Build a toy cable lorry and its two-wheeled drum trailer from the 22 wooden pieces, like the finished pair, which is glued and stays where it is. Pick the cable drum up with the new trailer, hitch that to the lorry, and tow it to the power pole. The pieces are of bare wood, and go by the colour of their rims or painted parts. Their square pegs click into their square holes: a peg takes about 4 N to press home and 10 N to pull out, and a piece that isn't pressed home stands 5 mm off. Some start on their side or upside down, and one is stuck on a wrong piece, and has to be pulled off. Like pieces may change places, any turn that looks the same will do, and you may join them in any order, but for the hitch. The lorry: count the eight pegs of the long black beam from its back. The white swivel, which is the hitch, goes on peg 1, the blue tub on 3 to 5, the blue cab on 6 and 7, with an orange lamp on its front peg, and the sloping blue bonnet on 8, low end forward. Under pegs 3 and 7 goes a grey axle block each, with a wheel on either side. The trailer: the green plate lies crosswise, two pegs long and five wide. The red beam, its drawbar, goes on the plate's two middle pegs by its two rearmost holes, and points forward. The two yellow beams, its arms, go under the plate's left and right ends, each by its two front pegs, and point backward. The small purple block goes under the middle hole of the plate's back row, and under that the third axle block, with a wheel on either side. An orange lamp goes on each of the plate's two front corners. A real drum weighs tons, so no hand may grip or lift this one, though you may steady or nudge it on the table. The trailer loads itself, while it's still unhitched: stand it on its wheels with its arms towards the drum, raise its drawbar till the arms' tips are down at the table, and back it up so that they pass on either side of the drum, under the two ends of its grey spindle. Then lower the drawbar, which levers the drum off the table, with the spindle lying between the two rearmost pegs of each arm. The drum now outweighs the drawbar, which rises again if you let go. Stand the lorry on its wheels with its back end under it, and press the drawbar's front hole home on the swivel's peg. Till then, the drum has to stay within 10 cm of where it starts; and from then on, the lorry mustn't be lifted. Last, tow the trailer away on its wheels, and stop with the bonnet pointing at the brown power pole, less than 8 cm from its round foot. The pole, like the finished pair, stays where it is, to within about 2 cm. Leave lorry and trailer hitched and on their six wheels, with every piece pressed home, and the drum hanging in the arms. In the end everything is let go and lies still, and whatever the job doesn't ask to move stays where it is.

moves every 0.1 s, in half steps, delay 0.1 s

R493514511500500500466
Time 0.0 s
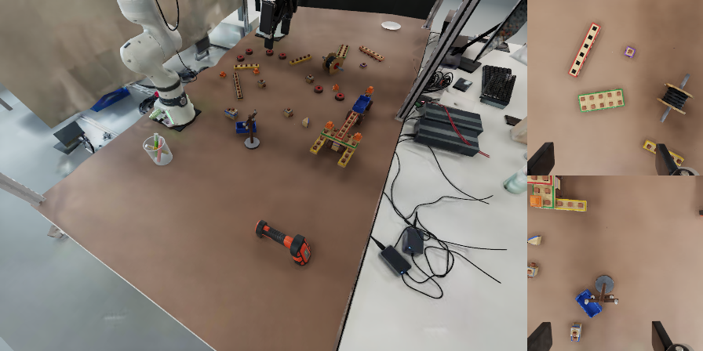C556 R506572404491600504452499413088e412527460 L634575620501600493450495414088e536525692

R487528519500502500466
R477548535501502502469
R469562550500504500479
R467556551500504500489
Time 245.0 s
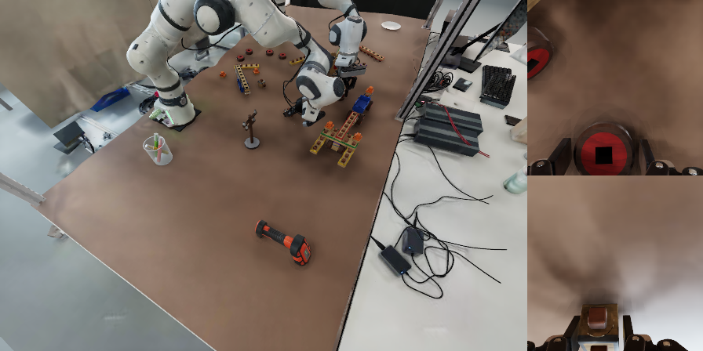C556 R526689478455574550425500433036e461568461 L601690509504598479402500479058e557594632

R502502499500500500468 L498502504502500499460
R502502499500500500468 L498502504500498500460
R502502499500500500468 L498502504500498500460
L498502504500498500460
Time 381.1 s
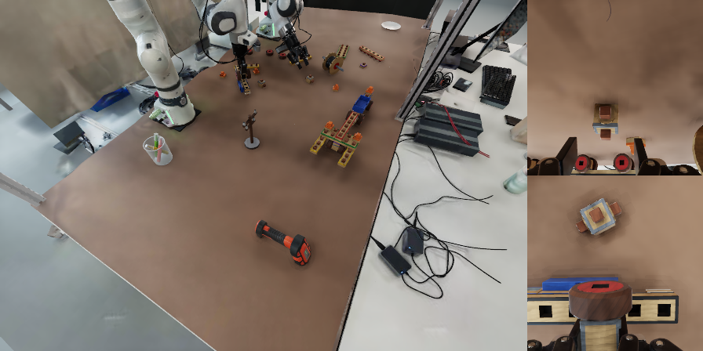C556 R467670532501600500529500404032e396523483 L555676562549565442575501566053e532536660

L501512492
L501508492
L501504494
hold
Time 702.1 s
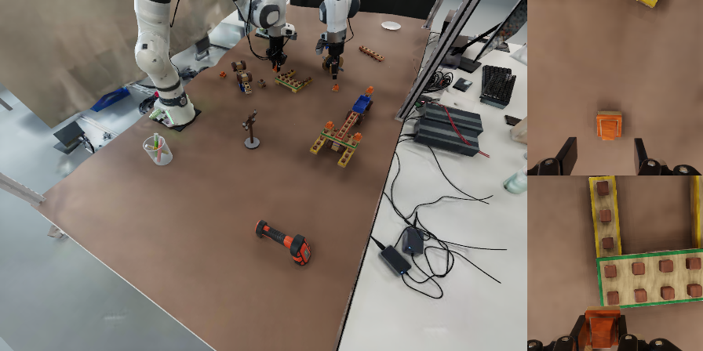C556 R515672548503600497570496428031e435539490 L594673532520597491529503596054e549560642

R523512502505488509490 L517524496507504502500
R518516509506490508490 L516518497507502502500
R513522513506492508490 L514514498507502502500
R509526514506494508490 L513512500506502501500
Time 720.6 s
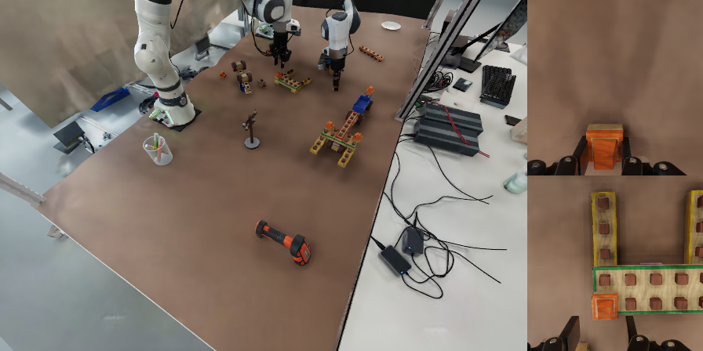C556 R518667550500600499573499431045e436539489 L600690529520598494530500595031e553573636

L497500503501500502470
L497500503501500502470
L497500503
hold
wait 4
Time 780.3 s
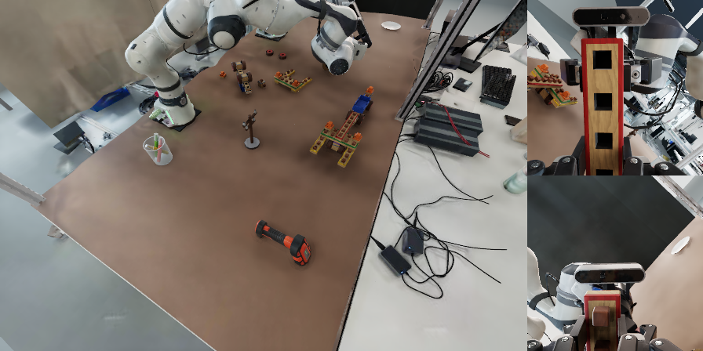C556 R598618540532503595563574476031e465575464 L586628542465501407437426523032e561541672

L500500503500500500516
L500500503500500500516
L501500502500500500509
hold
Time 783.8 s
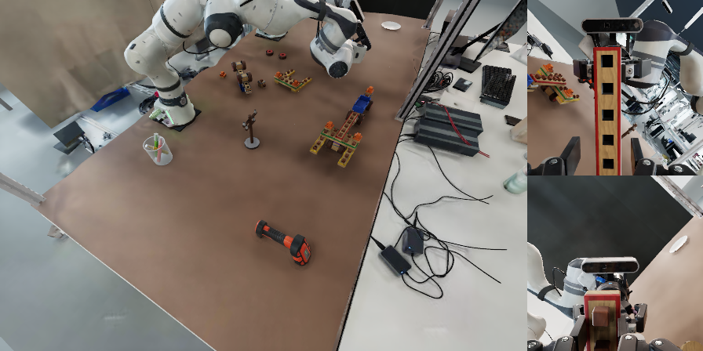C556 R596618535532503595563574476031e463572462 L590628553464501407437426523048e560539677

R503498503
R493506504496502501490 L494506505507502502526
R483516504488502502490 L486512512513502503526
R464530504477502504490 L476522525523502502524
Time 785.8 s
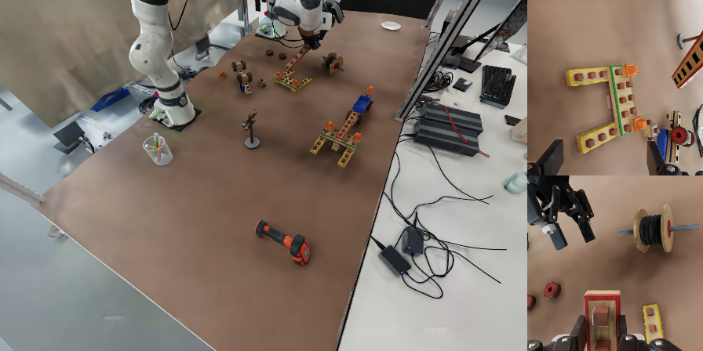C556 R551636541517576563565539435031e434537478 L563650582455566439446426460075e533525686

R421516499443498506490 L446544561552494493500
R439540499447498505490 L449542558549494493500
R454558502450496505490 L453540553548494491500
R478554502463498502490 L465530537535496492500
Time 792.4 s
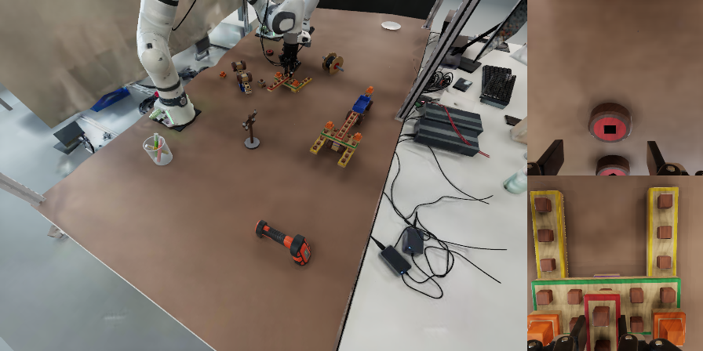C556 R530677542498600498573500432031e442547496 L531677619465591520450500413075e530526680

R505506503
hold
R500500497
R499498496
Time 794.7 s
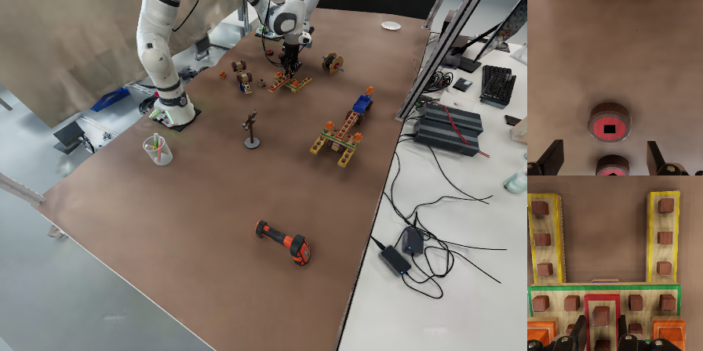C556 R531678542498600497574500433031e444548497 L531677619465591520450499413075e530526680

hold
R501502502
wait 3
R501504502
R501504502
R501504502
R501504502
R503504503
R503506503
R503506503
R503506503
R504506502
R504508502
R504508502
R503508503
R503508500
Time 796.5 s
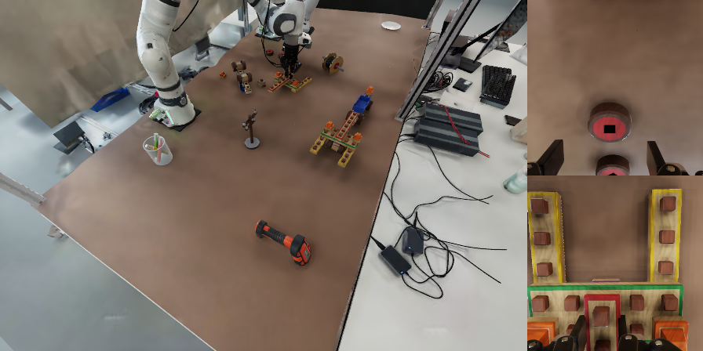C556 R531679542498600497574500433031e444548497 L531677619465591520450499413075e530526680

R503506500
R503504500
hold
hold
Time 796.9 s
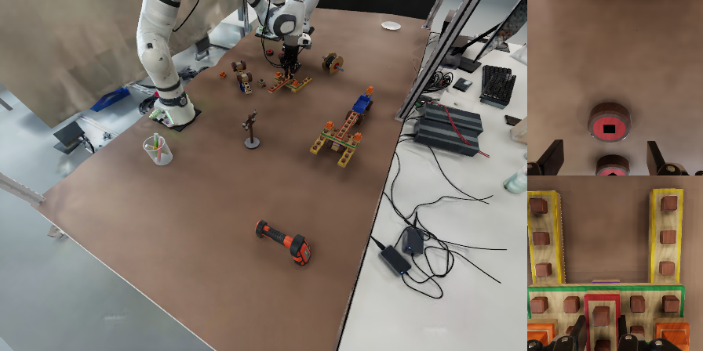C556 R531680542498600498574500433031e444549497 L531677619464591520450499413075e530526680

hold
R503504500
R503504500
R503506500
R503506500
R503508500
R503510500
R501516502
R500520500
R499526498
R497530500
R496536498501502502490
R496540498
R493546498
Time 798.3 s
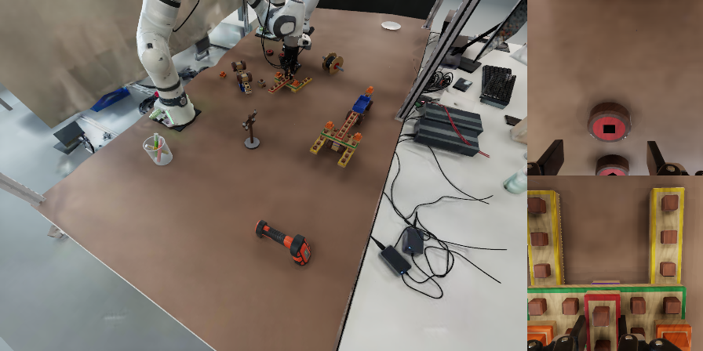C556 R531681542498600498574500433031e444549497 L531677619464591520450499413075e530526680

R493550498500500503490
R492552496
R489552496
R487558497
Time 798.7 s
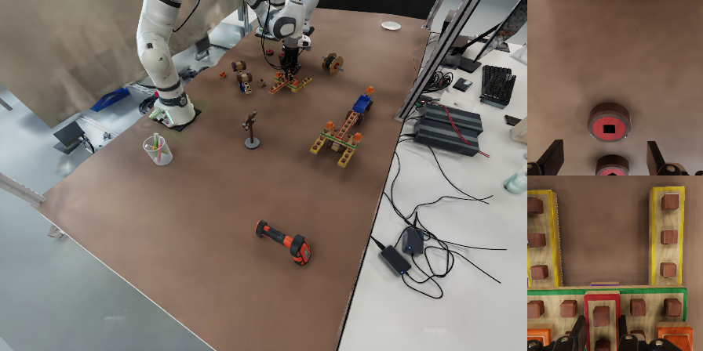C556 R531682542498600498574500433031e445549497 L531677619464591520450499413075e530526680

R486564496499500506490
R486564496502500509490
R486564496506502513490
R486564496508502509490
R486564496509500505490
R486564496506500501490
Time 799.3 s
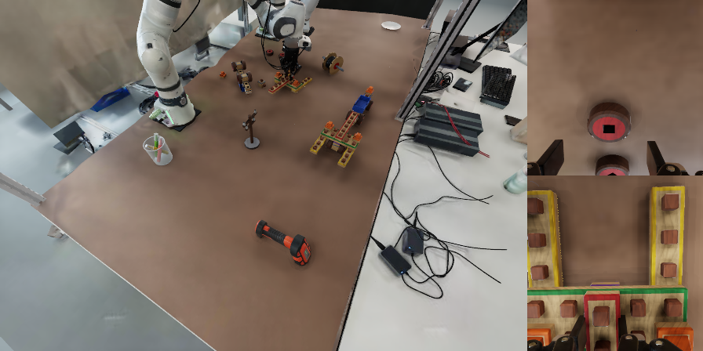C556 R531682542498600499574501432031e445549497 L531677619464591520450499413075e530526680

R486562496503500497490
R486562496499500496490
R486562496495500497490
R486562496490500498490
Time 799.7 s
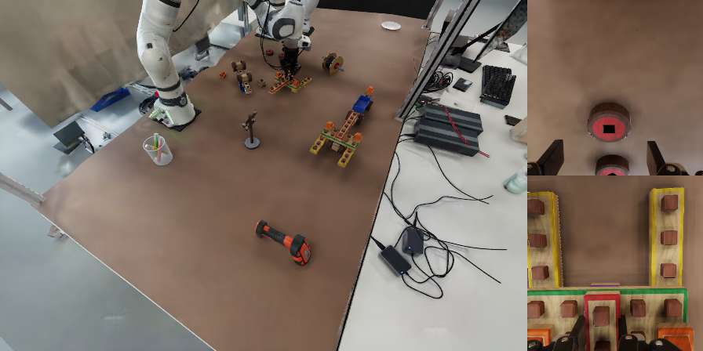C556 R531682542499600500574501433031e444549497 L531677619464591520450499413075e530526680

R486562496487500500490
R486562496487500506490
R486562496488500510490
R486562496492502515490
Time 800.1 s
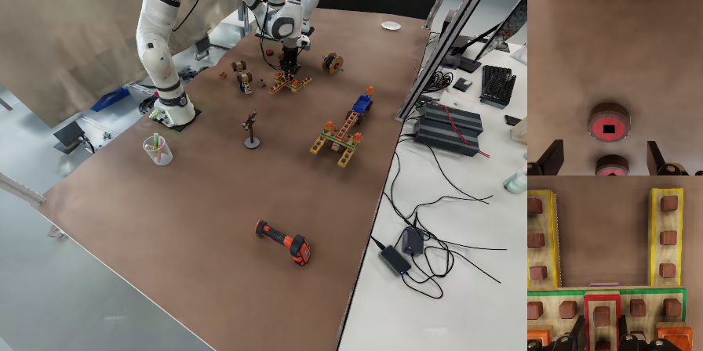C556 R531682542501600497574497433032e444549498 L531677619464591520450499413075e530526680

R486562496494502518490
R486562496500502518490
R486562496504502517490
R486562496507502515490
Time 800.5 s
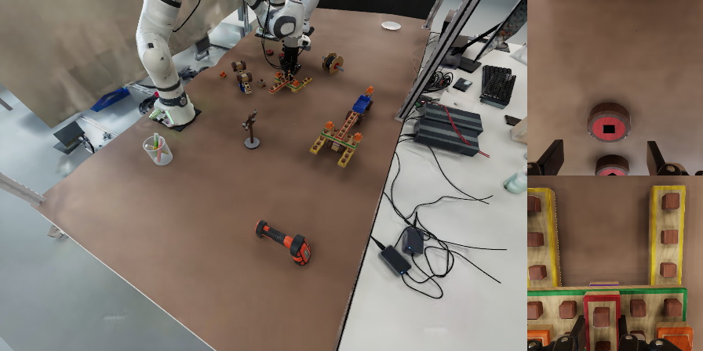C556 R531682542498600495574498433031e445550498 L531677619464591520450499413075e530526680

R486560496512502511490
R486560496506500508490
R486560496501500502490
R486560496
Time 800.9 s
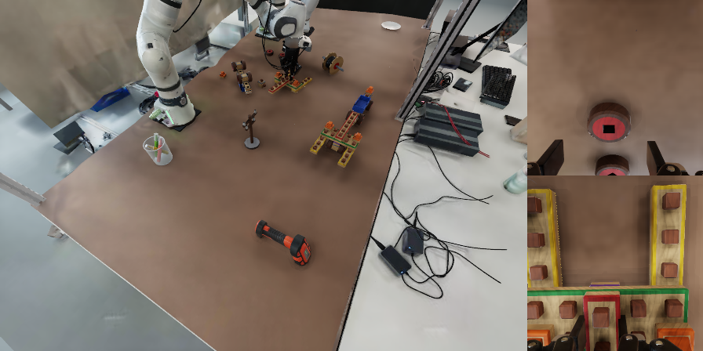C556 R531682542496600498574501432032e445550498 L531677619464591520450499413075e530526680

R486560496
R486560496
R486560496
R489548496
R490538498
R493526498500500500490
R494514499500498497490
R497506500
R498496501
R498492501
R498488501
R498486501
R498482501
R497482500
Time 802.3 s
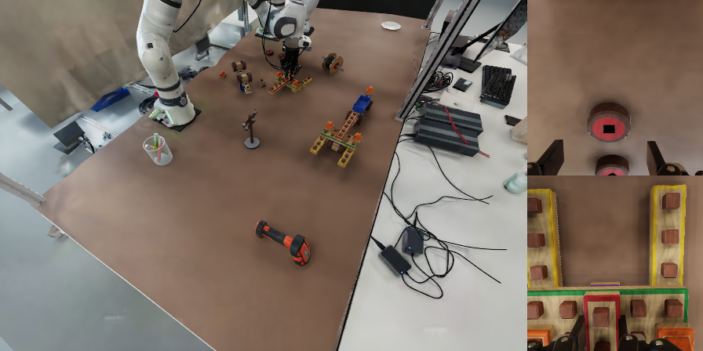C556 R532682542497600498574501432032e445550498 L531677619464591520450499413075e530526680

R497482500
R497482500
R497482500
R497482500
R496482498
R496484498
R494486499
R493492498
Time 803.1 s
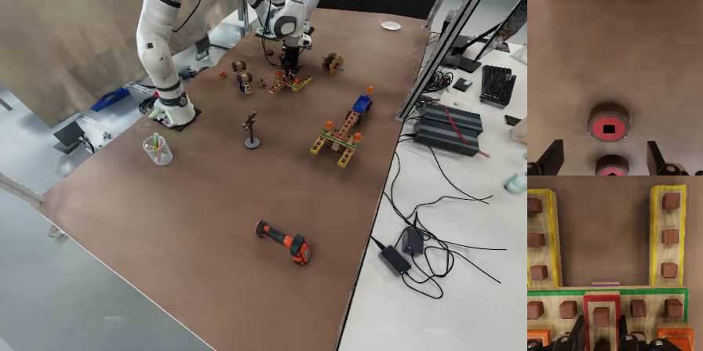C556 R532681543498600498574500433032e445549497 L531677619464591520450499413075e530526680

R493496495
R495500494
R498502494
hold
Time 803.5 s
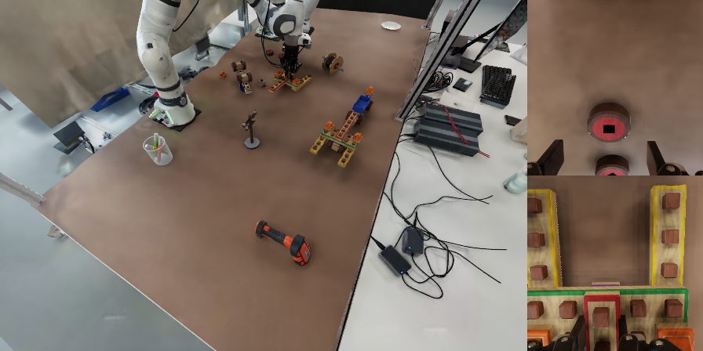C556 R531680543498600498575500433032e444548497 L531677619464591520450499413075e530526680

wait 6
R502510499
R502520499
R502520499
R503518500
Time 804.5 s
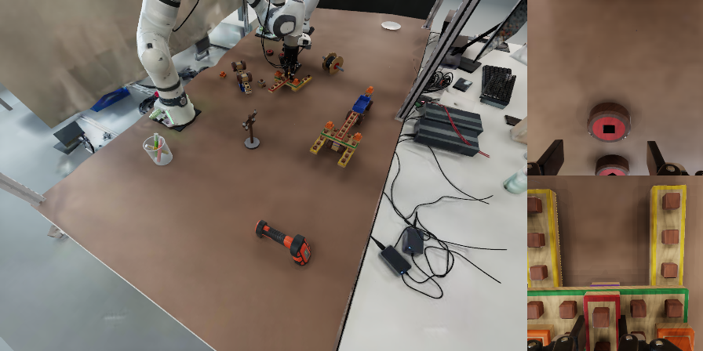C556 R531680542498600498574500433032e444548497 L531677619464591520450499413075e530526680

R506516501
R506514501
R506512501502500499514
R507512502502500499514
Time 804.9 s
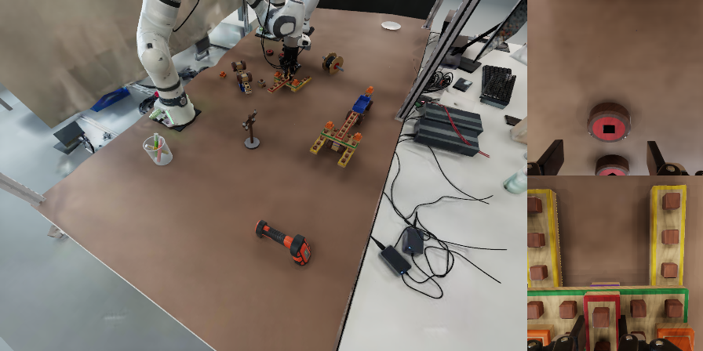C556 R531681542497600498574500433032e444549497 L531677619464591520450499413075e530526680

R507510502502500499514
R507510502502500499508
R507510502
R504510502
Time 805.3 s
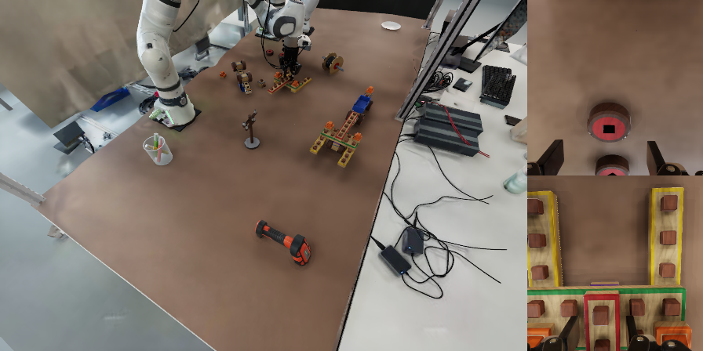C556 R531681542498600498574500433046e445549497 L531677619464591520450499413075e530526680

R504506502
R504506502
R504506502
R504506502
R504506502
R504506502
R504506502
R504488502
R504470502
R501442502503506500508
R494414499505514503508
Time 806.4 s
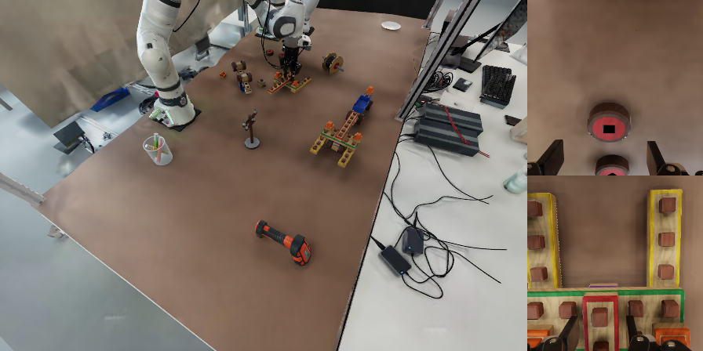C556 R532680542499600498574500433048e444548496 L531677619464591520450499413075e530526680

R478412495508528509505
R460416492511540517500
R447436490512546521500
R440454488514548523500
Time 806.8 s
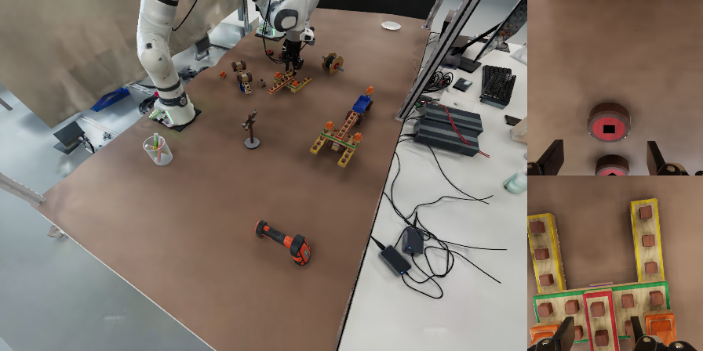C556 R533672542497600503565504424054e442546495 L531677619464591520450499413075e530526680

R433468485513550525500
R429474487512550527500
R426474486510550528500
R427472488510550528500
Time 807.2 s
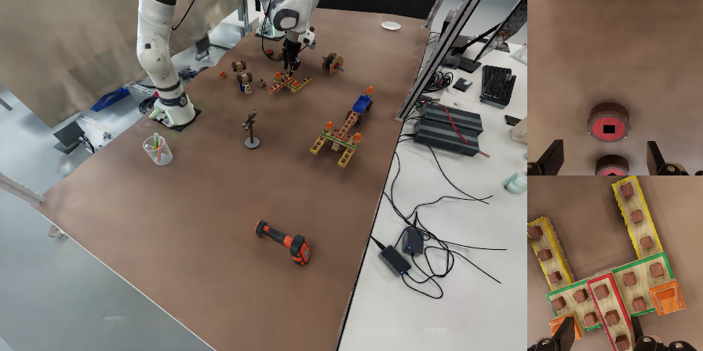C556 R529670540490599511543514411054e441544492 L531677619464591520450499413075e530526680

R426472489510550528500
R426470489509550529500
R426472489507548530500
R427470491507548530500
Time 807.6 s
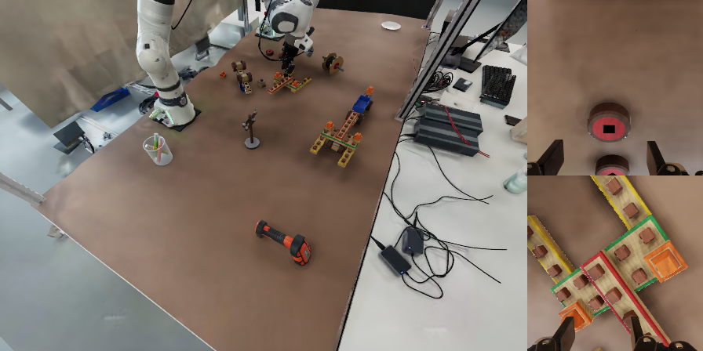C556 R523670538482597519518522404054e440542490 L531677619464591520450499413075e530526680

R427472491508548532500
R429472489507548533500
R429472489505548535500
R431472490504548536500
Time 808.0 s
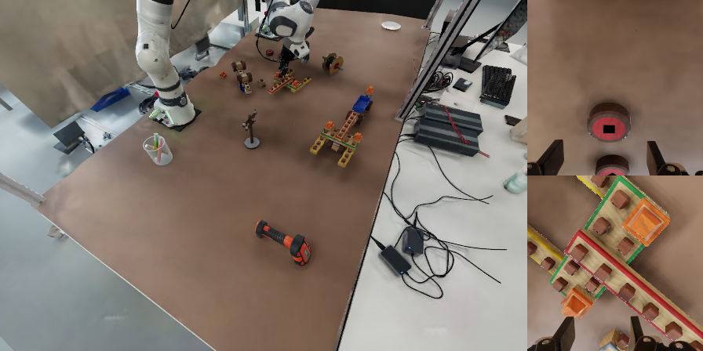C556 R518670536475593527491525404054e439541487 L531677619464591520450499413075e530526680

R433474491504546536500
R433476491504546536500
R434478493502544537500
R434478493501544538500
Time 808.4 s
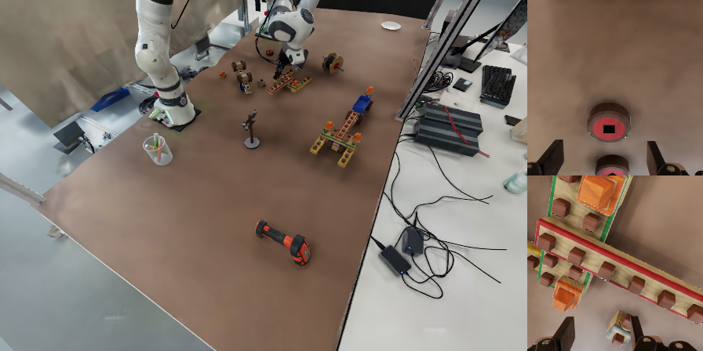C556 R511671534468588535462522410054e439541485 L531677618464591520450499413075e530526680

R438482494502544540500
R441486495502544540500
R448498497502540540500
R454506502501536538500
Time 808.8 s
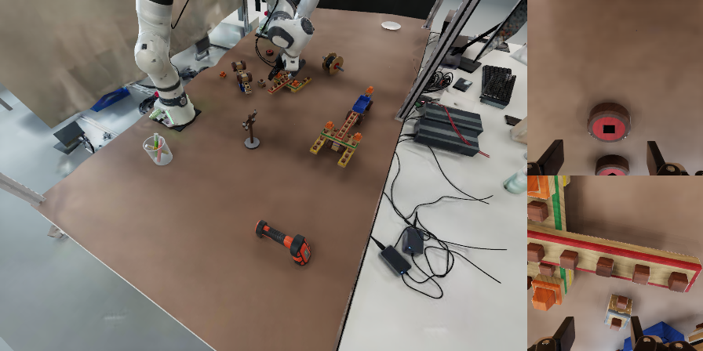C556 R506672533462583541444514419054e440541484 L531677618464591520450499413075e530526680

R464504507502526530500
R469504510502522524500
R473500512502518522500
R476496512502516522500
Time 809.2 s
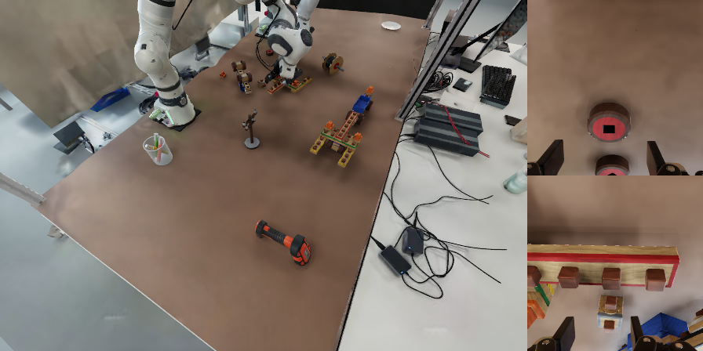C556 R503676532458579545432506427054e443543483 L531677618464591520450499413075e530526680

R478490511504512517500
R480488514504508515500
R480486517505506512500
R480488519505506509500
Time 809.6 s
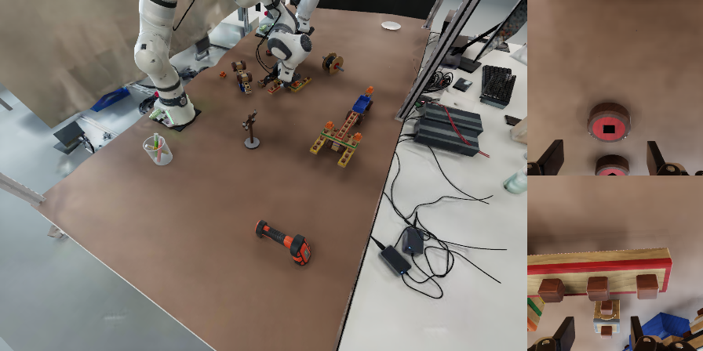C556 R502679532457577546428501431054e444545483 L531677618464591520450499413075e530526680

R481486521505504509500
R481484518505504509500
R483482517504502507500
R484480518505502506500
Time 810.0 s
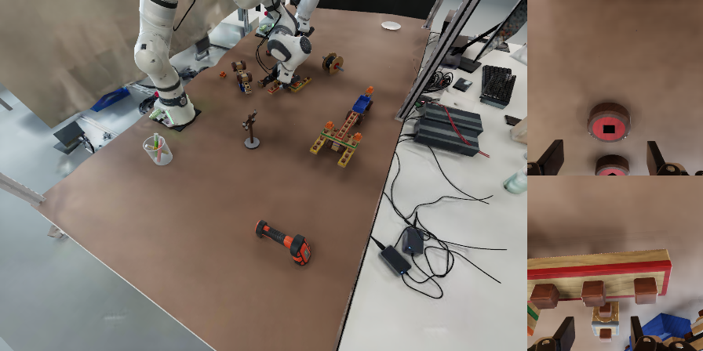C556 R501680532456577547427500431054e445545483 L531677618464591520450499413075e530526680

R486478517505502506500
R486478517505502506500
R486478514504502505500
R491482511
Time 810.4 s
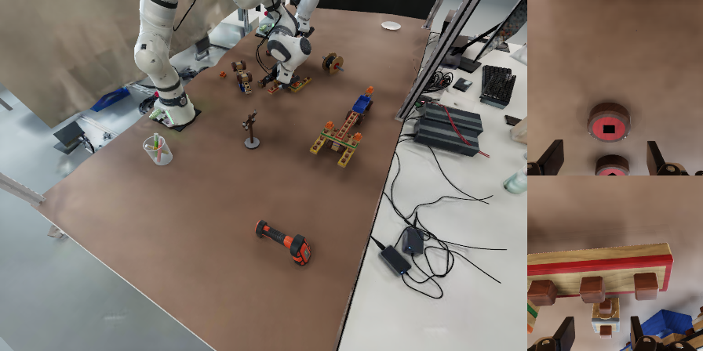C556 R500680533455575548427500432054e445545483 L531677618464591520450499413075e530526680

R495484507
R496488501
R497494497
R496498495
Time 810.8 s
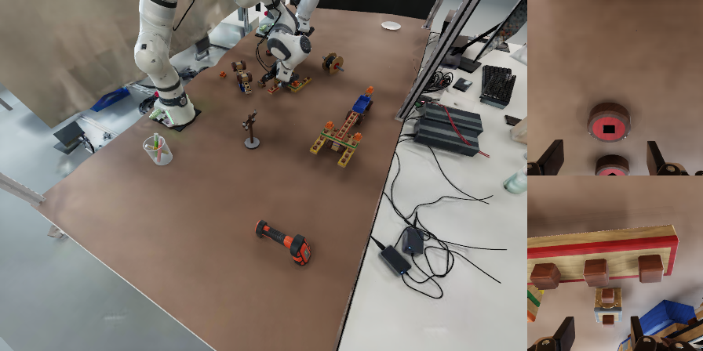C556 R499677535455574549427500432054e444545484 L531677618464591520450499413075e530526680

R496502495
R496504495
R496504495
R500502497
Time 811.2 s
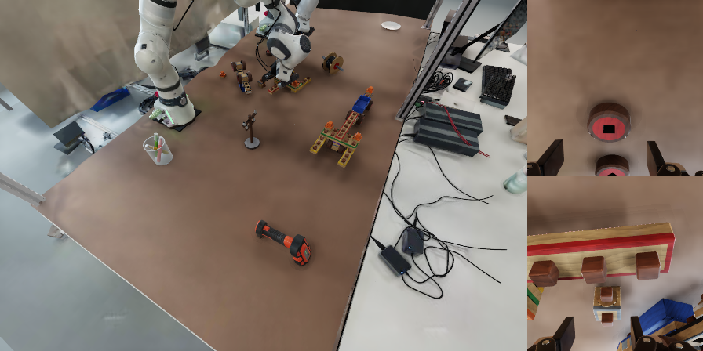C556 R499677534455574549426500432054e444544484 L531677618464591520450499413075e530526680

hold
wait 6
R495512507 L498502501499506496500
R487522513 L496506501496510493500
R483532520 L494510502494516490500
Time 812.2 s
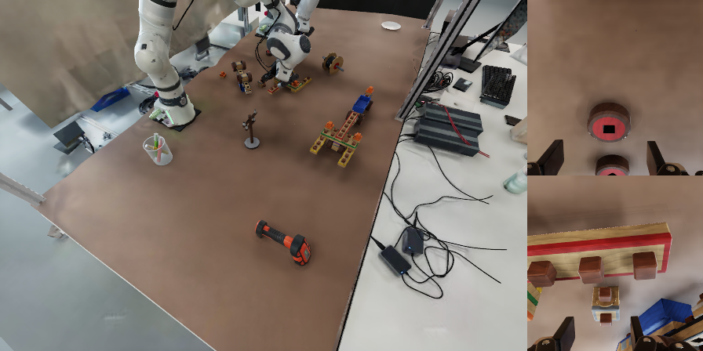C556 R499677534455574549426500432054e444544484 L531677618465591520450499414075e530526680

R481540524 L491514505491520486500
R484544524 L489516509490522485500
R485546526 L491516511489522483500
R488544523 L492514512490520482500
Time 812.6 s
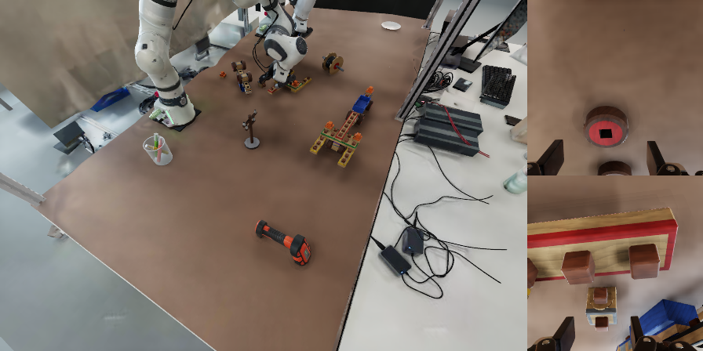C556 R495681537454574549426499433054e444545485 L529679618469593519443498418075e529526680

R490542522 L495510512490520482500
R493538519 L495508512492520484500
R494536518 L496508511492518484500
R496532517 L496512511492516484500
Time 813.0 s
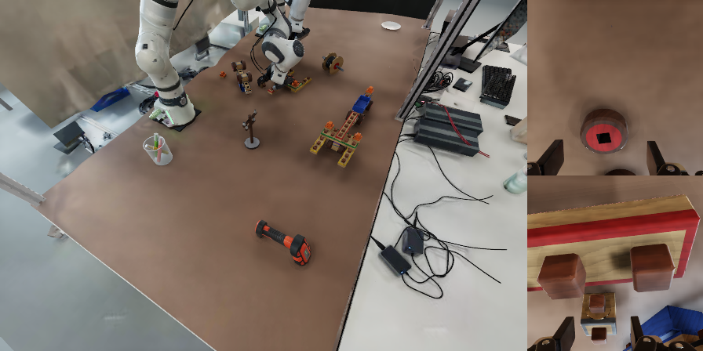C556 R493685539454575549426498433054e445546487 L528682618476596517436498423075e527526680

R497530515 L496516511493516485500
R499528514 L496520514494512487500
R499526514 L495524512495510488500
R501522510 L495522509498504491500
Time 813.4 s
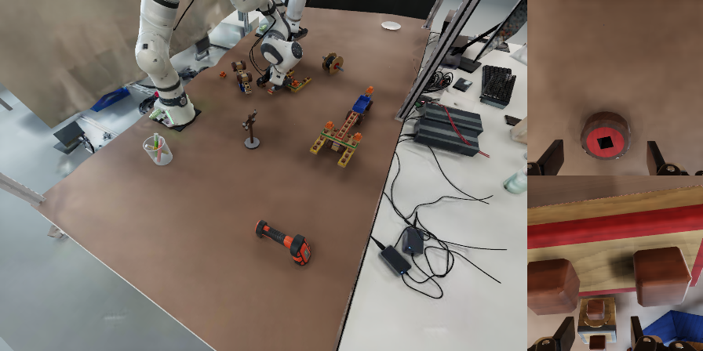C556 R492687541454575549426498433054e445547487 L528684620483597516429499429075e527526680

R502520509 L491524508499500493500
R504516507 L490524503
R504516507 L490524503
R504516507 L490524503
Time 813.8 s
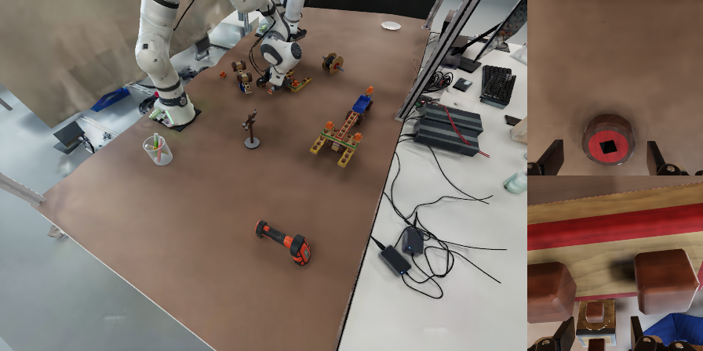C556 R491687541454575549426498433054e446547487 L528686620485598516428500430075e527527679

R504516507 L491524505
R504514507 L493524504
R504510505 L493524504
R504504502 L494518502
